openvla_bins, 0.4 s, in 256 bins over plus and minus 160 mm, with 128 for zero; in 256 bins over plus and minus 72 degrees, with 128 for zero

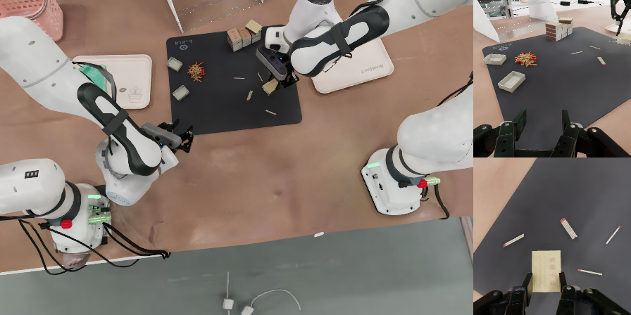R 133 -260 1071, -19 40 90, -62 -76 20, 37. L -180 -108 1052, 38 -63 68, 90 42 -12, 50. Camera 1040, -1 -25 -97

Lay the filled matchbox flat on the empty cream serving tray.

214 103 134 128 133 146 107 128 128 128 128 128 128 145
